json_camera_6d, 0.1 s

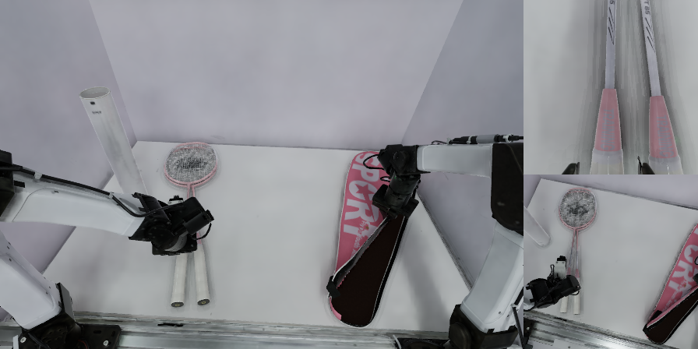R 371 127 794, 9 67 73, -73 -46 51, 2. L -217 180 722, -11 30 95, 99 -7 14, 36. Camera 670, 2 -75 -66
{"right": {"position": [0.371, 0.127, 0.794], "rotation": [-0.678, 0.580, -0.451, -0.729, -0.457, 0.510], "gripper": 0.002}, "left": {"position": [-0.217, 0.180, 0.722], "rotation": [-0.106, -0.952, 0.287, 0.988, -0.068, 0.139], "gripper": 0.036}}

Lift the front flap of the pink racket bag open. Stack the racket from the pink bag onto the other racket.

{"right": {"position": [0.371, 0.127, 0.794], "rotation": [-0.678, 0.580, -0.451, -0.729, -0.456, 0.510], "gripper": 0.000}, "left": {"position": [-0.211, 0.173, 0.713], "rotation": [-0.111, -0.962, 0.248, 0.986, -0.076, 0.148], "gripper": 0.065}}
